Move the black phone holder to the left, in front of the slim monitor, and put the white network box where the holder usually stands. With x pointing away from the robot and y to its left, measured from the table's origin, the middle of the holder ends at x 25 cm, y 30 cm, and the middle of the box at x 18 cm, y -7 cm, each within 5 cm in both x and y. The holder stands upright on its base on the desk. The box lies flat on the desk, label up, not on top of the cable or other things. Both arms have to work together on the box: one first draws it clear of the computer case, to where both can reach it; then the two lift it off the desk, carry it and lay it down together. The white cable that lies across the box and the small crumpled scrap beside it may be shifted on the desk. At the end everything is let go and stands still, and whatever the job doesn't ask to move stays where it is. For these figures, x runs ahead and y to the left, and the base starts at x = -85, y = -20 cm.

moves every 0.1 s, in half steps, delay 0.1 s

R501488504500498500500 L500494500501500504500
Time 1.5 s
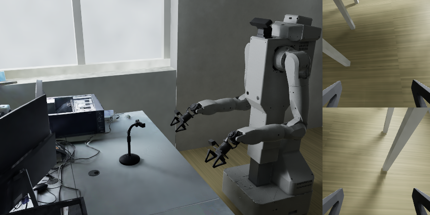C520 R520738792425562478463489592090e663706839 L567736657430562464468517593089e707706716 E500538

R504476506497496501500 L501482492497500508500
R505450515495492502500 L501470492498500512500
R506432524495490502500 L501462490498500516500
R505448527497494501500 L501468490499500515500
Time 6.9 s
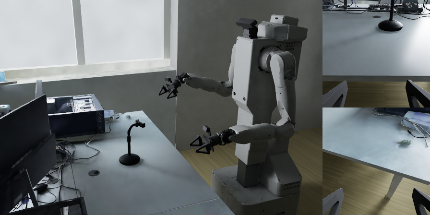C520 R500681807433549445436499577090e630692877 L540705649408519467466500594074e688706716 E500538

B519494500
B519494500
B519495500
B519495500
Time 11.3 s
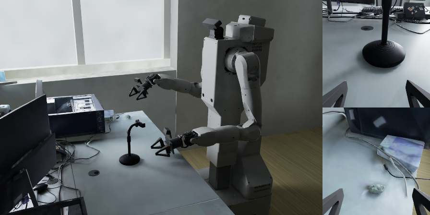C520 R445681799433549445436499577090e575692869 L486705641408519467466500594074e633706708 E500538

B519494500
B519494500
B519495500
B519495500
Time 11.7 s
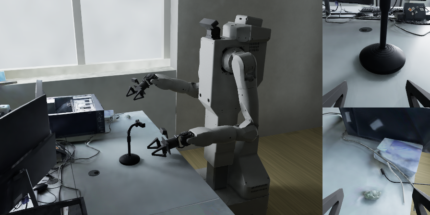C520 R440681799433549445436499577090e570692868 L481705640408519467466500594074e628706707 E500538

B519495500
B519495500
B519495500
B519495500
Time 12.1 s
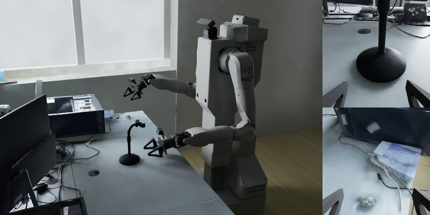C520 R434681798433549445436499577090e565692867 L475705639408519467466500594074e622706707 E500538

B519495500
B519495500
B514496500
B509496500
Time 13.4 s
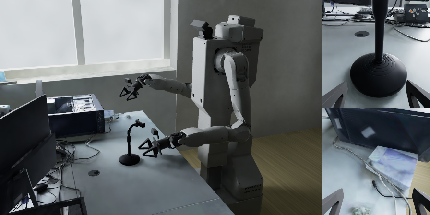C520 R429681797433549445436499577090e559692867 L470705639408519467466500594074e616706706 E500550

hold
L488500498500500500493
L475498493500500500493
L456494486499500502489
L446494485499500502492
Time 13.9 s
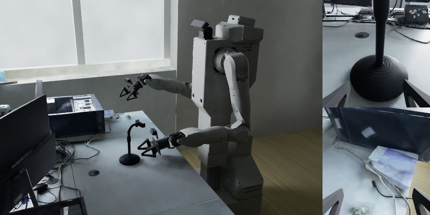C520 R429681797433549445436499577090e559692867 L466704637407518467466500594063e613706705 E500550

L450492486
L460492486500500500494
L470496489500500500494
L476500491
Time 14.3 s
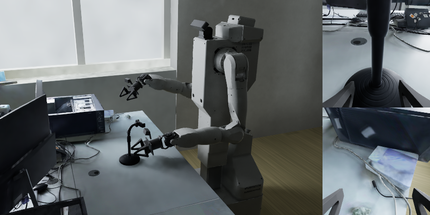C520 R429681797433549445436499577090e559692867 L458703635407517467467499594053e605706702 E500550

L479500493
L484500492
L487498493
L487500493
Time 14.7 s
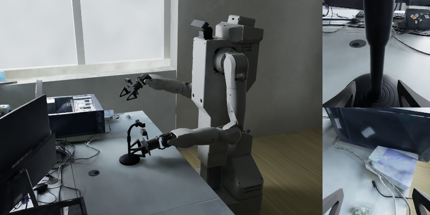C520 R429681797433549445436499577090e559692867 L454703634407518467467499594053e601705701 E500550

L485502495
L486502493
L491500495498498499460
L497498497498498499460
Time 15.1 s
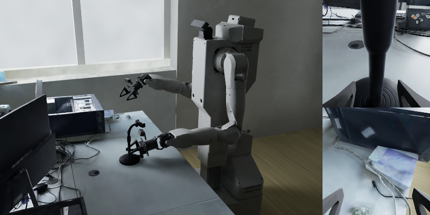C520 R429681797433549445436499577090e559692867 L452703633407518467467499594037e600705700 E500550

L500500500500500500463
L501500498500500500484
L501502498500500500485
L501502498500500500485
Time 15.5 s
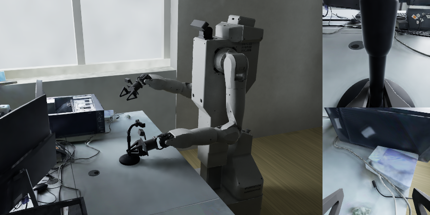C520 R429681797433549445436499577090e559692867 L452703633407518467467500594016e599705699 E500550

L501500498500500500485
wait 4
L500494500
L501486498
L501474490
L504462482
L509452458
L510446438
L510456425
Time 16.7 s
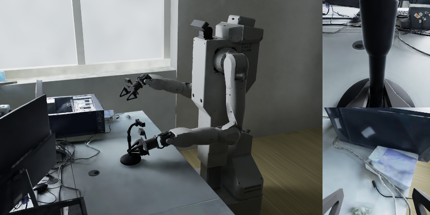C520 R429681797433549445436499577090e559692867 L454699627408521468467499594016e599704696 E500550

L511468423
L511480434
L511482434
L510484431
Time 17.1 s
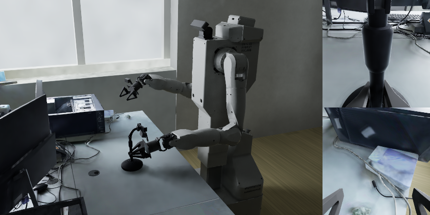C520 R429681797433549445436499577090e559692867 L457697613407520468467499594015e599702687 E500550

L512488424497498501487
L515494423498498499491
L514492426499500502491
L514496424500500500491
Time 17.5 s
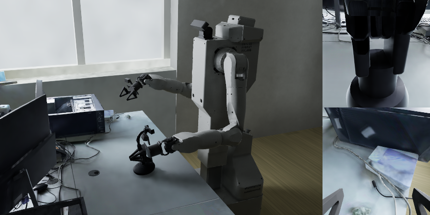C520 R429681797433549445436499577090e559692867 L459695599407519468467500594011e598700679 E500550

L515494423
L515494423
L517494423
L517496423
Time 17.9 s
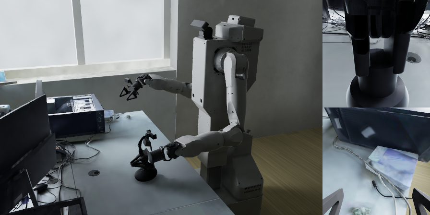C520 R429681797433549445436499577090e559692867 L463695584407518468467500595011e596697671 E500550

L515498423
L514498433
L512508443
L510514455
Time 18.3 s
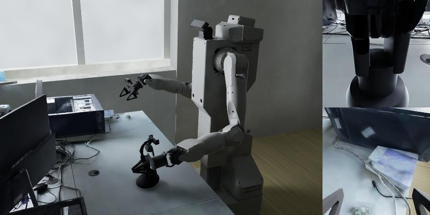C520 R429681797433549445436499577090e559692867 L465695571407517468468500595011e594693664 E500550

L507518462
L506516477
L505520485
L504528489
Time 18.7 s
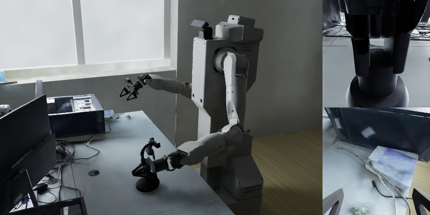C520 R429681797433549445436499577090e559692867 L465695567406515468468500595011e593691661 E500550

L504534489
L508536490504498495491
L508534494503498492491
L508540494503496492491
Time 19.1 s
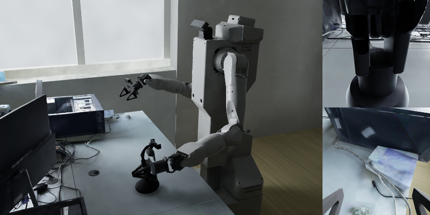C520 R429681797433549445436499577090e559692867 L465695565406513468468500595011e592691660 E500550

L508544494503496492491
L508548496505496493491
L509548499505498491491
L508550501505498491491
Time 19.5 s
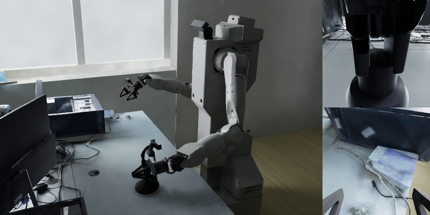C520 R429681797433549445436499577090e559692867 L465695563406511468468501595011e592690660 E500550

L508550501506498489540
L508550503506498489540
L507544505505498491540
L501512504501500498521
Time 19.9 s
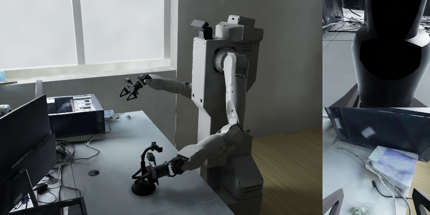C520 R429681797433549445436499577090e559692867 L467704563407518467466499594052e592691660 E500550

L499502504500500500508
hold
hold
hold
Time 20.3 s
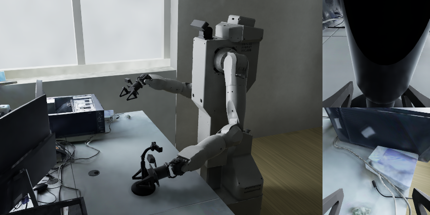C520 R429681797433549445436499577090e559692867 L467704564407518467466500594059e593691661 E500550

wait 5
L509500503
L519500507
L539500516
Re496486524 L560508523
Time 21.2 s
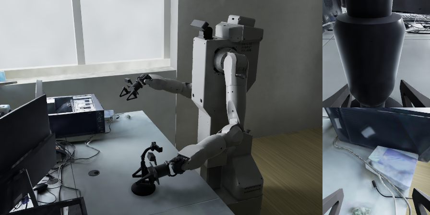C520 R429681797433549445436499577090e559692868 L469701565407517467467501594059e596692663 E500550

Re494482530 L569512533
L568512541
L562508539
L558506544
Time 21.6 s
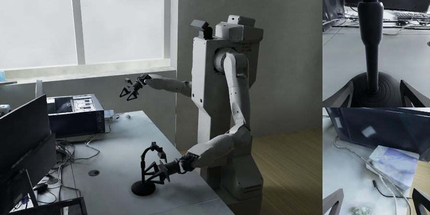C520 R429681797433550445436499577090e558690871 L482702572407517467467501594059e608696668 E500550

Re494480530 L556506550501502496500
Re493476538 L549504552
R501502504 L532506560500510494500
L519504571498514493500
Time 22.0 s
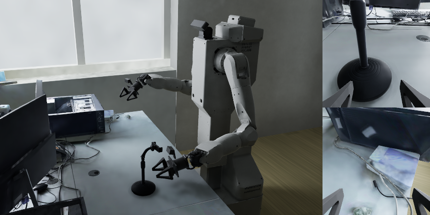C520 R429681798433550445436499577090e558688873 L492702581407519468468501595059e619698674 E500550

L511502559498512495500
Re491478531 L494502559496516492493
Re488472538 L481502565495520490493
R501502504 L475500570496520488500
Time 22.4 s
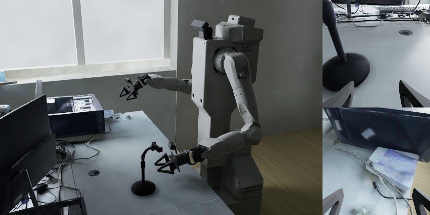C520 R430682796434550444436500577090e557687875 L490702594405524479479504598053e625698676 E500550

R496496505 L475490565495520490500
L475494565493522489500
Re489474532 L475498565493522489500
Re488468538 L487498538496512494500
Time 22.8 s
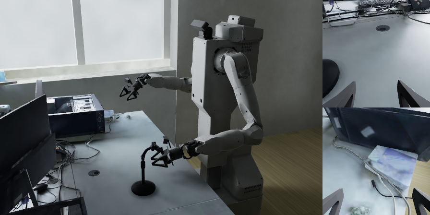C520 R429681797432548445437501578090e556684879 L485701608405530491494509599053e627696673 E500550

R501502503 L486496540496512494491
L479498554495518490491
L471500570496522488500
Re489472530 L481494540496514494500
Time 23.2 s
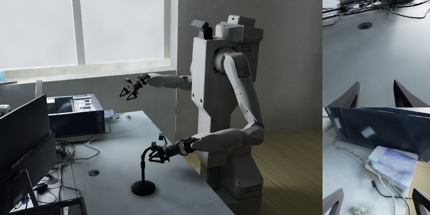C520 R429681798433549445436499577090e555681883 L481702619407536501506511599043e627695670 E500550

Re487466538 L483490536496512494500
R501502504 L478494549494516492500
R499498504 L471496568495522490500
L483492543498514495500
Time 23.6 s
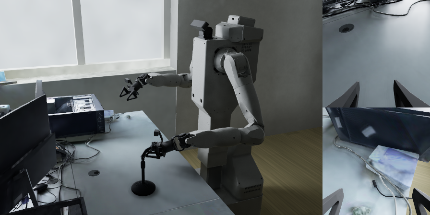C520 R429681797433550445436499577090e553677887 L476701630409541510517513598043e626693666 E500550

Re488472528 L483490534496512494492
Re487466531 L479494548494516492492
L472496566493522489500
R497498503 L479490539496514494500
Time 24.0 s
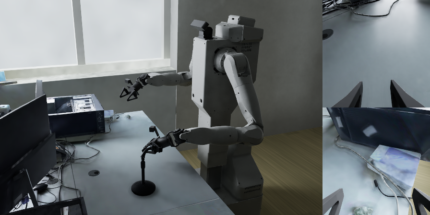C520 R429681797433550445436499577090e552674889 L472701641413546519529515595035e622692662 E500550

L481490536496512494496
Re488474521 L477494547494516492500
Re487470525 L472496566495522490500
L481490536498512495500
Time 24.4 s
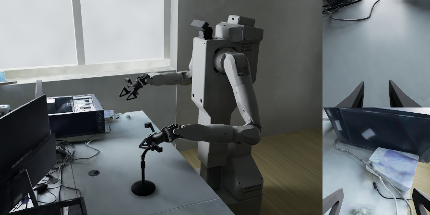C520 R429681797433550444436500577090e552673890 L467701652419552528541515590031e617690658 E500550

L481490534496512494495
L477494547493516491495
Re489478517 L473496569493522489500
Re489474519 L479488535498512495500
